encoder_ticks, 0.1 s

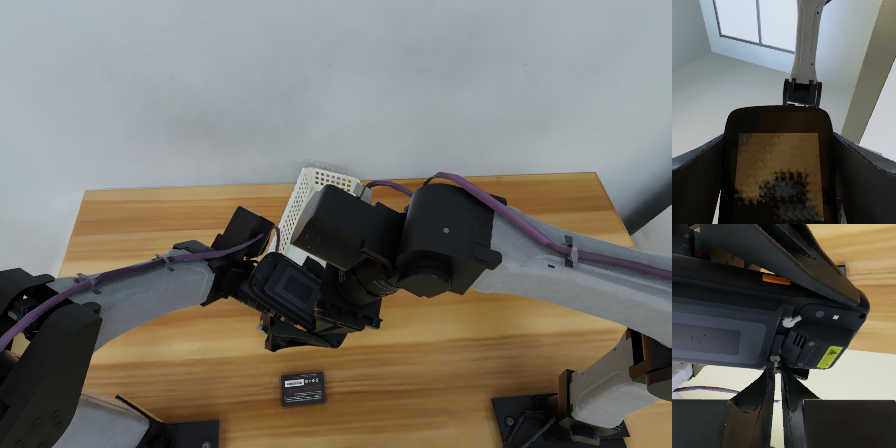R joints 69 101 102 -68 2 84, 120 60 227, 17 35 -92, -24 -89 -38, 4. L joints -32 91 42 -19 83 -114, 135 42 196, -49 -87 -12, 87 -49 -3, 75. Camera -47 72 742, 52 -7 -85, -8 -100 4
2831,3199,3214,1271,2073,3006,4,1682,3078,2526,1832,2987,746,75

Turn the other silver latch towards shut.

2830,3197,3215,1269,2070,3001,9,1681,3082,2531,1819,2989,766,34
